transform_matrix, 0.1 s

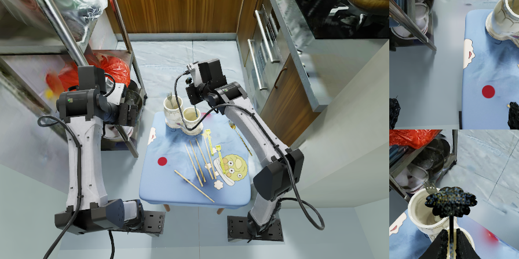R 433 44 287, 63 44 -63, 57 -82 0, 10. L 280 273 304, 48 0 -87, -2 -100 -1, 94. Camera -102 19 869, 52 1 -85, 5 -100 2
right matrix: 0.522 0.570 0.635 0.433 0.360 -0.822 0.442 0.044 0.773 -0.002 -0.634 0.287; gripper: 0.010
left matrix: 0.874 -0.019 0.485 0.280 -0.020 -1.000 -0.003 0.273 0.485 -0.007 -0.875 0.304; gripper: 0.094

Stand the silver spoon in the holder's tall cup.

right matrix: 0.319 0.596 0.737 0.453 0.235 -0.803 0.548 0.073 0.918 -0.002 -0.396 0.344; gripper: 0.004
left matrix: 0.874 -0.019 0.485 0.280 -0.020 -1.000 -0.003 0.273 0.485 -0.007 -0.874 0.304
